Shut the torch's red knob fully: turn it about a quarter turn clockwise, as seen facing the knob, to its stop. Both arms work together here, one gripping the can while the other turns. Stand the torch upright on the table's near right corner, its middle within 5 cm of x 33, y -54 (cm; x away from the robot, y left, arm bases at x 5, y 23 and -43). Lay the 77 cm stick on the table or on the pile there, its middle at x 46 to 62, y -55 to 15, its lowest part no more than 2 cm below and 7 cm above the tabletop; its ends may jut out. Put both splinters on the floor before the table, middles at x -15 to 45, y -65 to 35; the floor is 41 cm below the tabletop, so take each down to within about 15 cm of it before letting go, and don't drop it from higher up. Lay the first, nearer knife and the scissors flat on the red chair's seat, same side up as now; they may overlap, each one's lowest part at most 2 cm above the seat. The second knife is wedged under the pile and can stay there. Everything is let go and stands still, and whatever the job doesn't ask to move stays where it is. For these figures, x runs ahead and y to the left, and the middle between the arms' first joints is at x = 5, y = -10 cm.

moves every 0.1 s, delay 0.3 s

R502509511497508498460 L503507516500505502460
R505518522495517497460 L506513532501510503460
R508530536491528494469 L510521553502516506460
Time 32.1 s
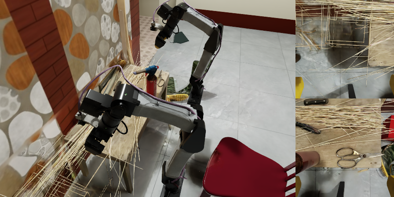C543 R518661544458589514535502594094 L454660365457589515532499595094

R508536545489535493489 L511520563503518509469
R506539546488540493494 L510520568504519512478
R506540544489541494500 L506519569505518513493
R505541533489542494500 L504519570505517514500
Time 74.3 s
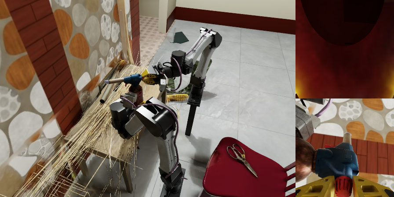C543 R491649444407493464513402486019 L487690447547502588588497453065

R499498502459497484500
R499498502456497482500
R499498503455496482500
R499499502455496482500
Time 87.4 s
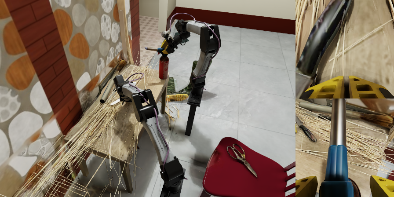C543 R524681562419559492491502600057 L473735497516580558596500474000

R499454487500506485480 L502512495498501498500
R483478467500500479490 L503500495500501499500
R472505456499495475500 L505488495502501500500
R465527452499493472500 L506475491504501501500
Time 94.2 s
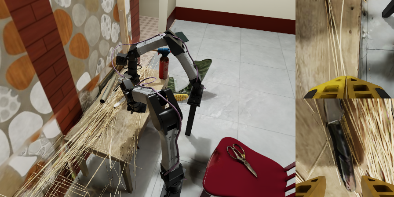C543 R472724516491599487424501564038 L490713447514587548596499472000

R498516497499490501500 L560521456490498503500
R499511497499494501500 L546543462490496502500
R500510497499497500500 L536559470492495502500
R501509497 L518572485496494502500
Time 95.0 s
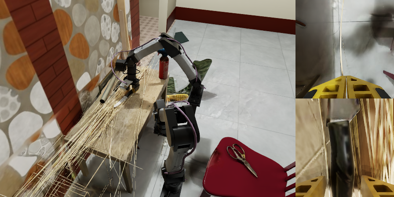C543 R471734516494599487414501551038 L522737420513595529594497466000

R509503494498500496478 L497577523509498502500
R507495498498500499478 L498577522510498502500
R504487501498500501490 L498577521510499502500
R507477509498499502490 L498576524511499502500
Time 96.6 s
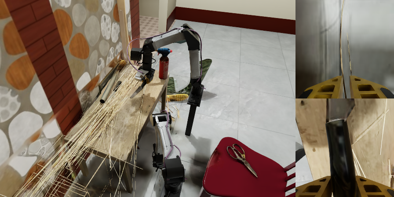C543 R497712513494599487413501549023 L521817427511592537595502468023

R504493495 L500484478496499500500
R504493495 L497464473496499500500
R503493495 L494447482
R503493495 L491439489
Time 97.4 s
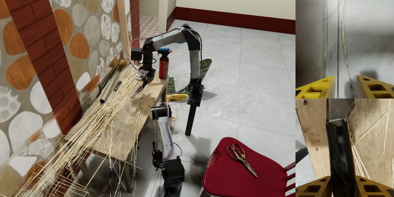C543 R497712513495599487413502550023 L519796417509593535595502470024

R502493495 L503496489496501498500
R502493495 L504504490496501498500
R502493495 L504504491496501498500
R502493495 L503504493497501498500
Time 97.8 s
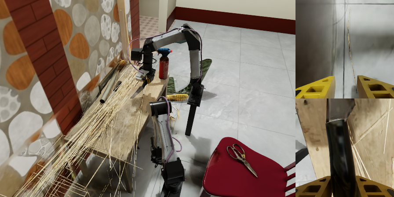C543 R497712513495599487413502550023 L517786416509592538595503470024

R501493495 L504504493497501498500
R501493496 L503504493497500498500
R501495496 L503504493497500498500
R501496496 L503504493497500498500
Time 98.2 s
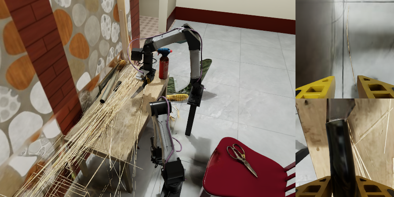C543 R498712513494599487413502550023 L518786415509592537595503469024

R500496496 L503504493497500498500
R500496496 L503504493497500498500
R500495497 L503504493497500498500
R500495497 L503503494497500498500
R500495497 L502503495
R500496497 L501503496
R500496497 L501502498
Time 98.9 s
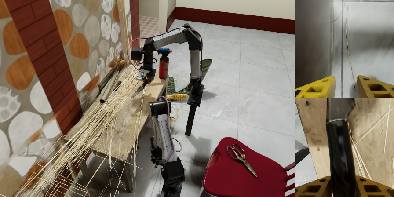C543 R498712513494599487413502550023 L518786415510593536595501469024

R500496497 L501502499
R500496497 L501502499
R500496497 L501502499
R500497497 L501502499
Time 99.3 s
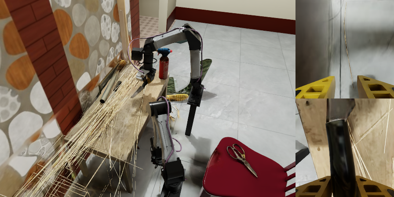C543 R498711513494599487413502550023 L518786414511593535595501470024

R500498497 L501502499
R500498498 L501502499
R500498498 L501502498
R500498499 L501502498
L501502498
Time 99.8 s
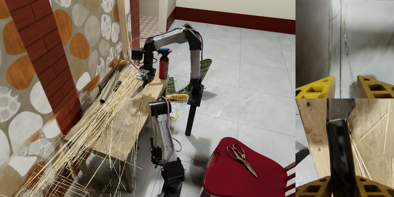C543 R498711512494599486413501550023 L518787414511593535595501470024

L501502498
L501502497
L501501497
L501502497
L501502497
L501501497
R513501489500496500490 L501502497
R526501478500492500490 L501502497
R544502463500486500490 L501502497
R552501456500483501490 L501502497
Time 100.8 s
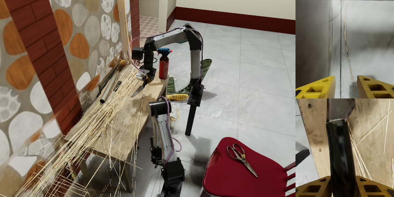C543 R498711511494599486413501549023 L518787414511593535595501469024

R556502453500481502490 L501501497
R555503453500481501490 L501501497
R554505453500483501490 L501501497
R553507453500484500490 L501501497
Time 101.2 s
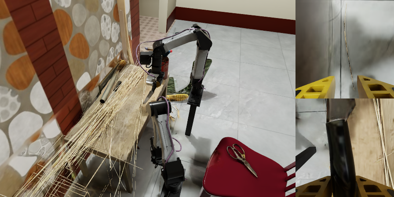C543 R516710496497599485405502532023 L518787414511593535595501469024

R554509452501486500490 L501501497
R551509451501487500490 L501501498
R548510450501489501490 L501501498
R545512449502492501490 L501501498
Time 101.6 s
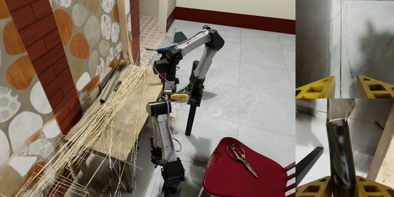C543 R535711478500599483400501507023 L518787414511593535595501469024

R542513447501494502490 L501501498
R540515444501495503490 L501501498
R537517441501496503490
R535516435499496504490
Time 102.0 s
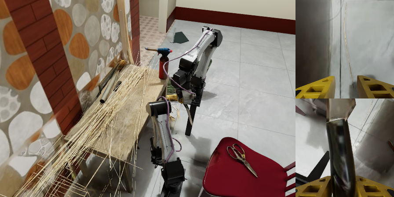C543 R555713461506599484401503485023 L518787414511593535595500469024

R534513429496495505490
R535512426495495505490
R536513426495494505490
R537514426495493504490
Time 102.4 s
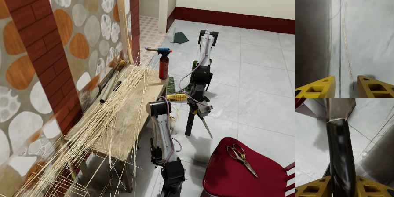C543 R571719444509599490404506472023 L518787414511593535595500469024

R539515427495492504490
R540516429496491503490
R541517430497490503490
R541518432497490503490
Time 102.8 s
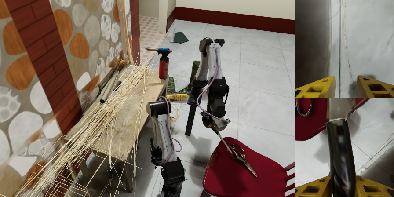C543 R585723422509599490408504461023 L518787414511593534595500469024

R539527438498490504490
R538535444500490504490
R524556462501492504490
R511573477501495504490
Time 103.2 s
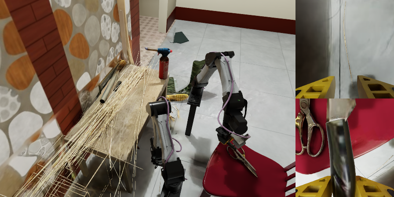C543 R600727399511599487414503450023 L518787414511593534595500469024

R499574492501497504490
R495568492499498504490
R496549491497498503490
R496534489496498503490
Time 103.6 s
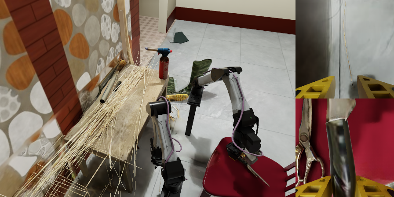C543 R608744391511599491417504445023 L518787414511593534595500469024

R496526490496499503490
R495525492497499503490
R495524495498499503490
R494523498499499503490
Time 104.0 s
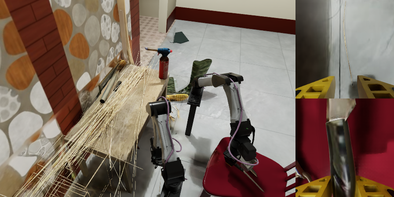C543 R608753390511599490417503444023 L518787414511593534595500469024

R494520499500499504518
R494518499500499504518
R494518499500499504516
R494518499500499504500
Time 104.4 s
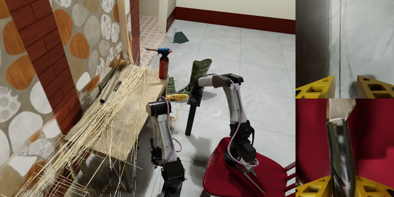C543 R608755389511599488417503444024 L518787414511593534595500469024

R494510499500499504500
R494502499500499504500
R492489504500499504500
R491477509500499504500
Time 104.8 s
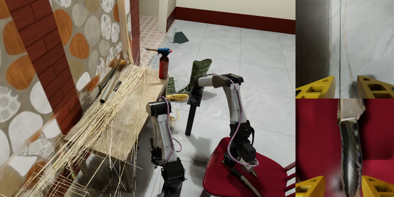C543 R608755389511599488417503444039 L518787414511593534595500469024

R489457516498499503500
R487441520497499503500
R487443519497499503500
R487454516498499503500
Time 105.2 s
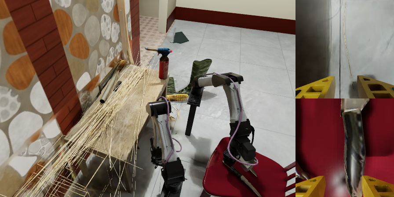C543 R607750393511599491417504444039 L518787414511593534595500469024

R489479512500499504500
R489499510502499504500
R490508505502499504500
R491507502501499504500
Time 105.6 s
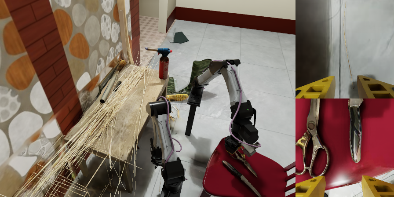C543 R606731398512598486417502444039 L518787414511593534595500469024

R492505499500499504500
R492505498500499503500
R492505497499499503500
R493504496499499503500
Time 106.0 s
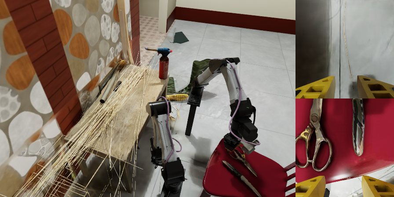C543 R606732400511599489417503444039 L518787414511593534595500469024

R493504496499499503500
R493504496499499503500
R493504496499499503500
R493504496499499503500
R493504496499500503500
R494504496499500503500
R496504496
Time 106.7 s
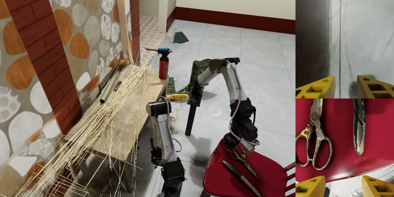C543 R606732400511599490418503443039 L518787414511593534595500469024

R496504496
R497504497
R497504497
R497504497
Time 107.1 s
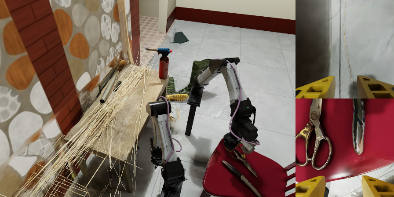C543 R606732400510599490418503443039 L518787414511593534595500469024

R497504497
R497504497
R497504497
R498504497
R499503497
R499503498
R499504498
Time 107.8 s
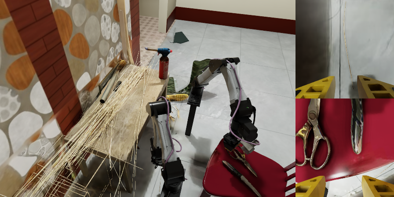C543 R605732400509599489418501443039 L518787414511593534595500469024

R499503498
R499503498
R499504498
R499503498
R499503498
R499503498
R499504498
R499503498
R499503498
R499504498
R499503498
R499503498
R499503498
R499503498
R499503498
R499503498
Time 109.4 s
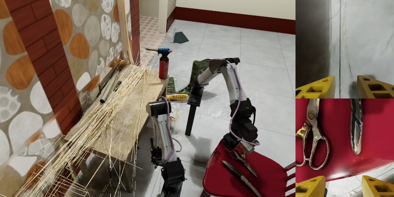C543 R605732400509599489418501443039 L518787414511593534595500469024

done
